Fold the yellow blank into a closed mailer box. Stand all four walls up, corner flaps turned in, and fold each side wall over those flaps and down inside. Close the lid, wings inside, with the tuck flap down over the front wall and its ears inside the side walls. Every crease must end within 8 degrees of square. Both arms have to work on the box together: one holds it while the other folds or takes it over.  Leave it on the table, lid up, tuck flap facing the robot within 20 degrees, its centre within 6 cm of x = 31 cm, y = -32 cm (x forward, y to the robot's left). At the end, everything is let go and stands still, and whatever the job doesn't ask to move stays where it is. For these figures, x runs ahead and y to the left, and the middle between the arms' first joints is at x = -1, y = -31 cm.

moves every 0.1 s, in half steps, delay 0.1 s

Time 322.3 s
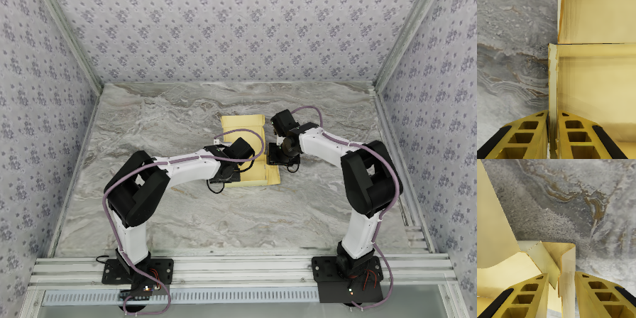C559 R533728383480595523598519503024 L490730373496591541600502506006

R516512488
R514520486497498502500
R514520486
R514518486
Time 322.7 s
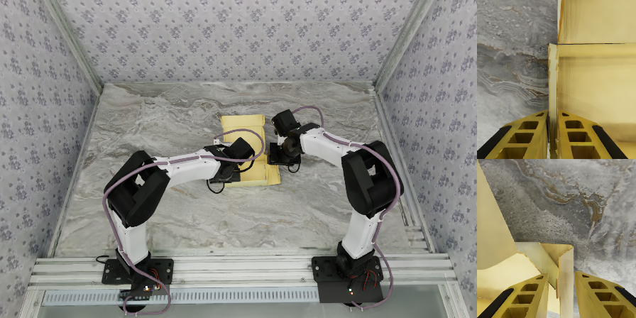C559 R534728384480595525598520504024 L490730373496591541600502506006

R512518483
R505520481494498499504
R501520479493498501500
R497520480493498501508
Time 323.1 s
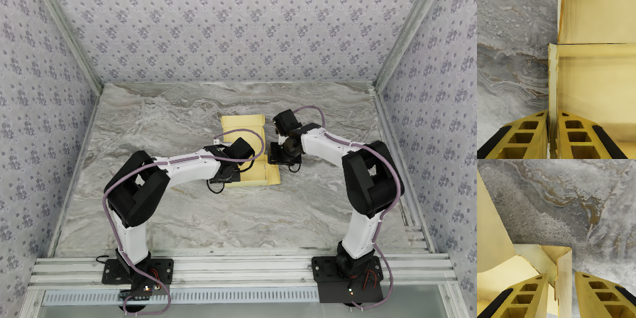C559 R534728384480595525598520504026 L490730373496591541600502506006

R495520481494498499506
R494520482494500499507
R489520483493500498500
R489520483493500498500
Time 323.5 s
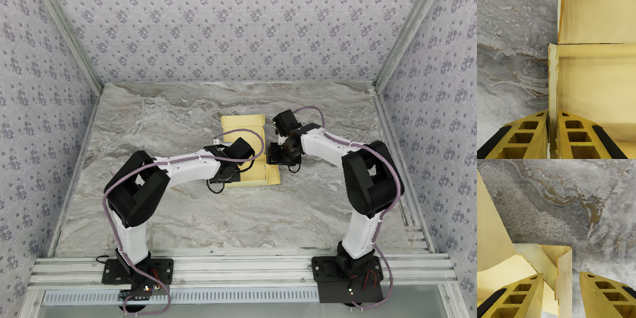C559 R534728384480595525598520504034 L490730373496591541600502506006

R493518485
R498514488
R500512490
R500510490
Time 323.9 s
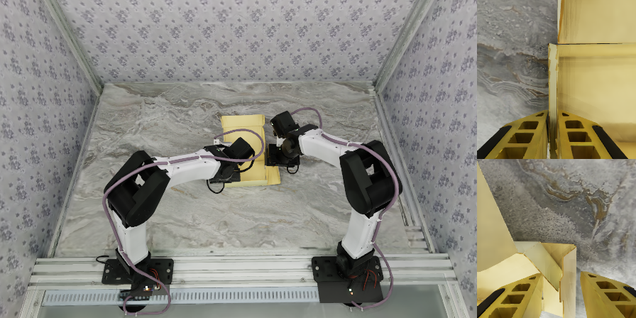C559 R533729383480595524598520504035 L490730373496591541600502506006

R498510491
R500510490
R500510490
R501508492
R502506493
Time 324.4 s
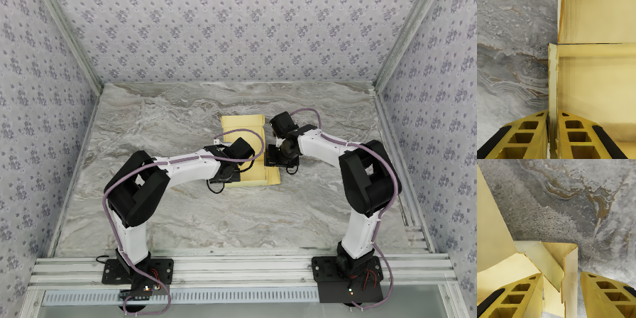C559 R533730383480595523598520503035 L490730373496591541600502506006

R503506495
R502504496
hold
hold
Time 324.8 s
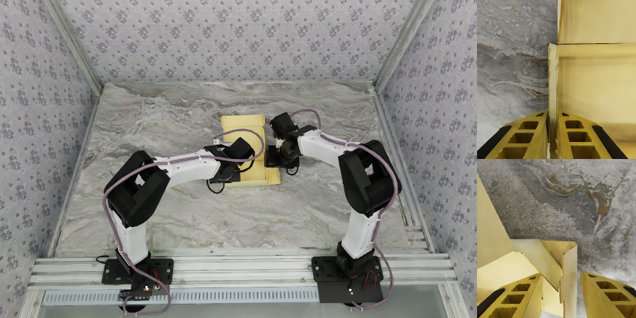C559 R533731382481596522598519503035 L490730373496591541600502506006

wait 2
R502498499502498499509
R503494498500498497509
R504484499502498499508
R504472502
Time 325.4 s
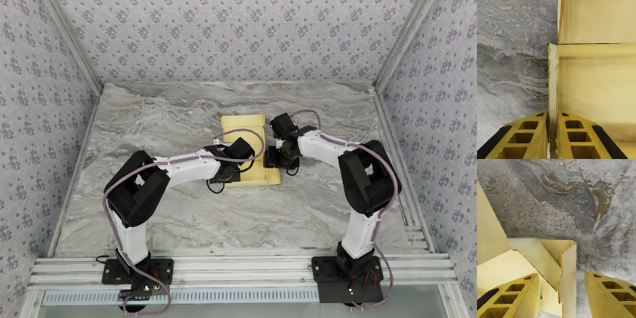C559 R533731382481596522598519503044 L490730373496591541600502506006

R505466506
R506458511
R504458512
R502458516
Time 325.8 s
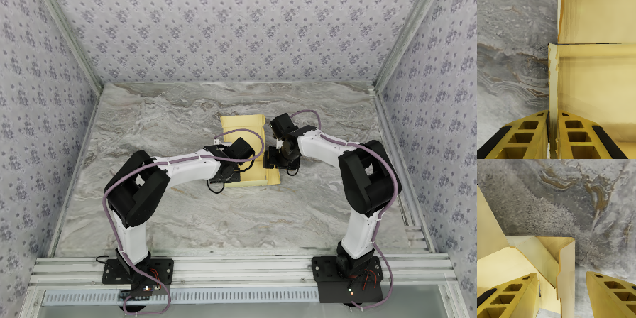C559 R533731381482596521598518503046 L490730373496591541600502506006

R501462514
R501464514505498503500
R509462524505498503500
R515462529507498502500
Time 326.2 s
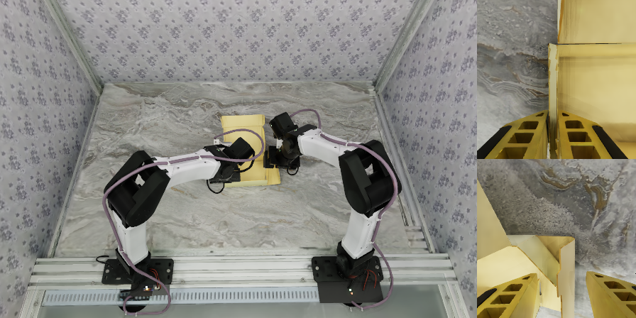C559 R534730381482596520598518503046 L490730373496591541600502506006

R514468527505498503500
R519476518
R518480514
R514480512
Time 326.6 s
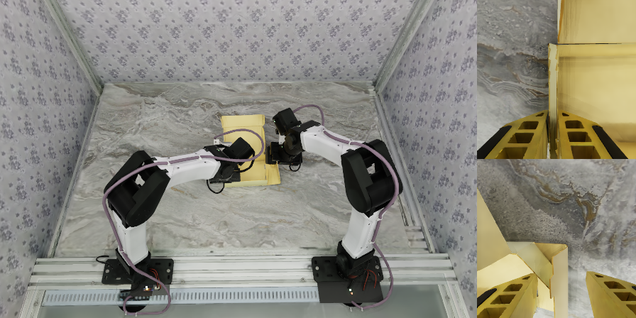C559 R536728384482596522598518503046 L490730373496591541600502506006

R514480512
R515480509
R515480509
R516480508
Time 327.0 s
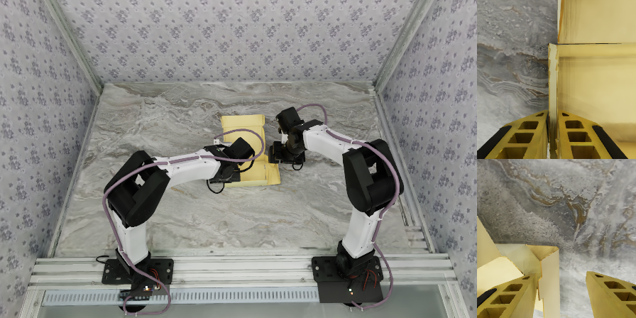C559 R539728385483596522599517503046 L490730373496591541600502506006

R517480505
R511480501
R506480501
R502480499
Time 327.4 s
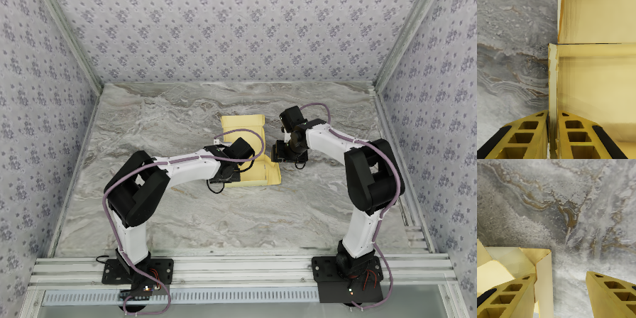C559 R540728386483596522599516503046 L490730373496591541600502506006

R502480499
R502480499
R502480499
R502480499
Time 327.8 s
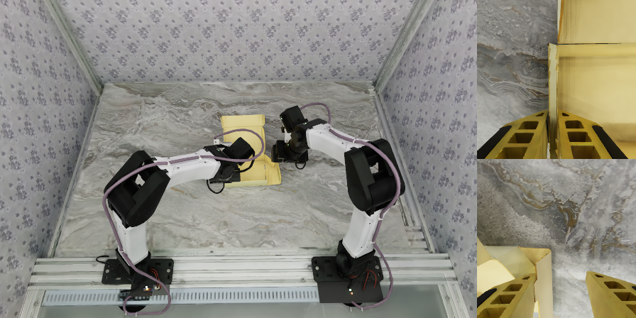C559 R540728385483596521598517504046 L490730373496591541600502506006

R500482500
R498490501
hold
hold
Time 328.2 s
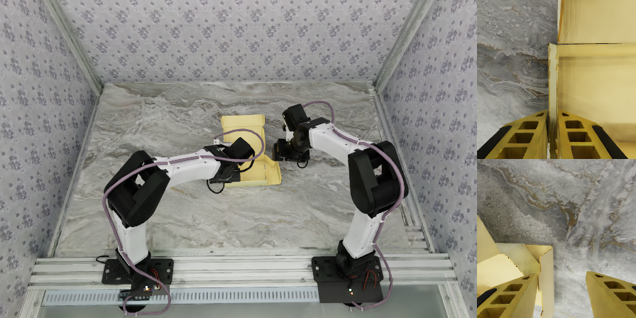C559 R541726385481596522598519505046 L490730373496591541600502506006

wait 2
R500510503
R497522505
R495532504
R494542502
R494542502
R494540499
R494536499
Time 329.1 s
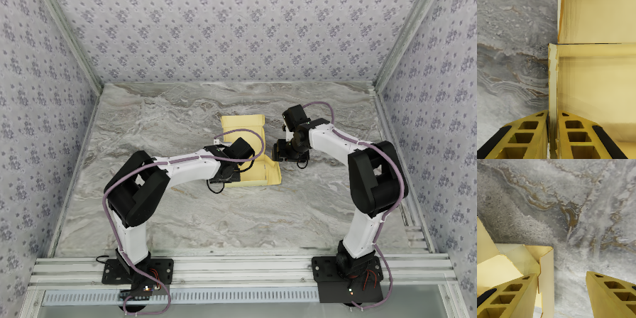C559 R540726385480595523598519505046 L490730373496591541600502506006

R494536499
R494536499
R496536498
R492532496
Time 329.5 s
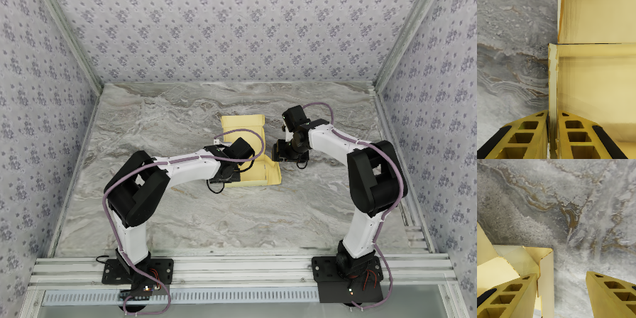C559 R540728386480595523598519505046 L490730373496591541600502506006

R486518498
R479504499
R473498496
R479500496
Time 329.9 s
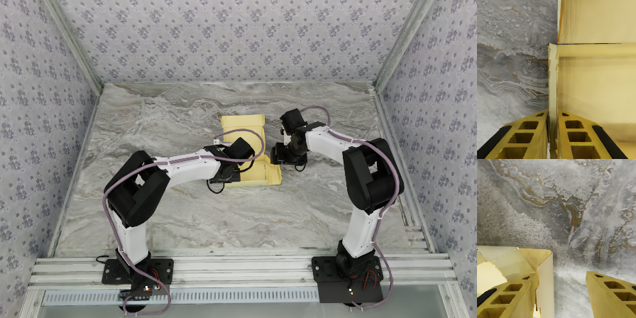C559 R538731385480596521598519505046 L490730373496591541600502506006

R483500495
R485500494
R487500493
R486500488
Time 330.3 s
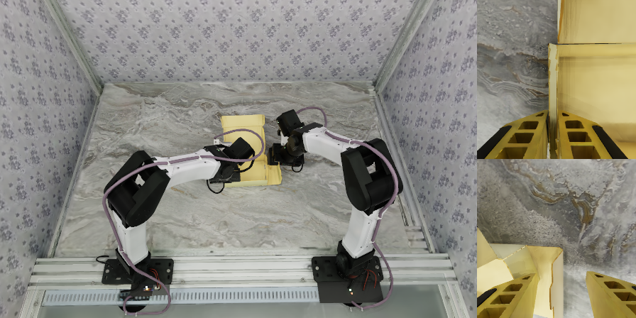C559 R536731384480596521598520505046 L490730373496591541600502506006

R487500487
R490498490
R495496497
R498494501503504498500
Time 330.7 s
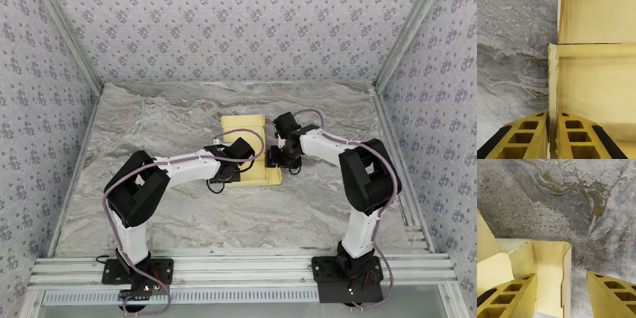C559 R535732382479596520598520505046 L490730373496591541600502506006

R498492501505504496500
R501494502505504496500
R501494502
R501492502
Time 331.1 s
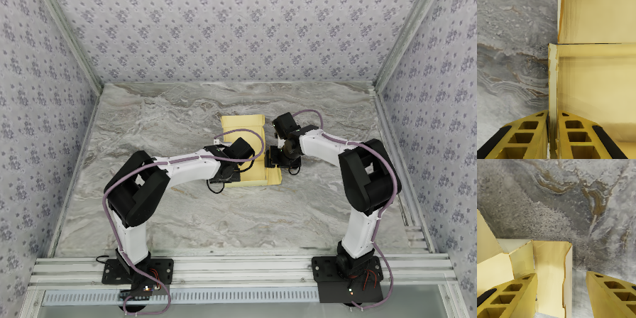C559 R534732382480596520598520504046 L490730373496591541600502506006

R500492503
R500490503
R500490503
R500490503
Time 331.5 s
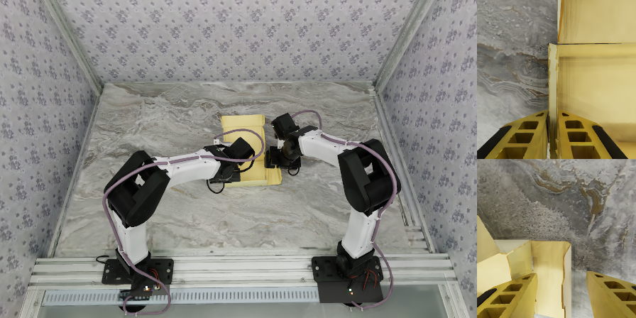C559 R535732382482596521598518503046 L490730373496591541600502506006

R498490501
R498492501
R498494501
hold
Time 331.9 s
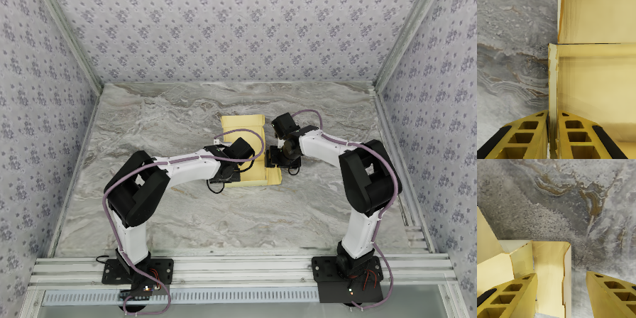C559 R535731382481596522598518503046 L490730373496591541600502506006

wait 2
R497500500
R494500499
R496500501
hold
R510498500
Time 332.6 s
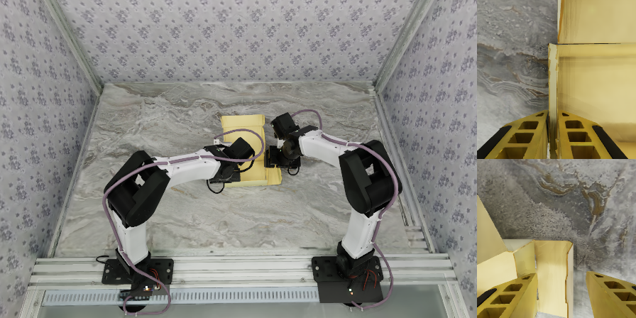C559 R534731382481596522598518504046 L490730373496591541600502506006

R520498497
R523496490501500494496
R517494486500498487500
R517494486501498482492
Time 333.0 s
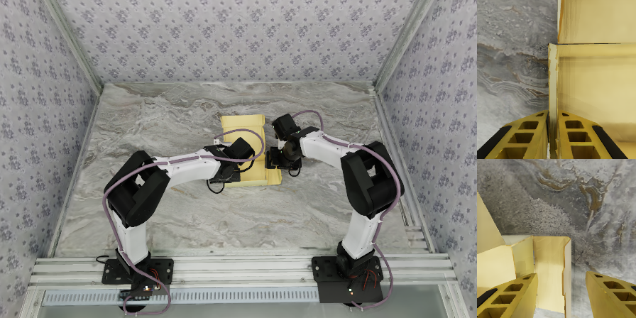C559 R535730381482596523598518503044 L490730373496591541600502506006

R518496481499500476494
R516494475497500474491
R516492472496500472494
R518490481497502480500
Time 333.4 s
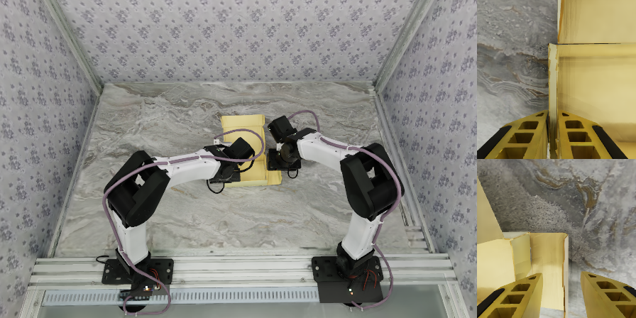C559 R535730379490596525599509505034 L490730373496591541600502506006

R517490489496504485500
R516490498497504492500
R512490498498502494500
R509490498496502495490
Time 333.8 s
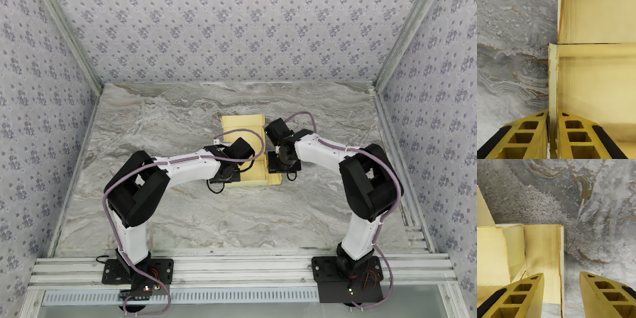C559 R537730378495597524600504505033 L490730373496591541600502506006

R507490499496502495490
R506490501498502497486
R502494503499502498491
R502500499499502498488
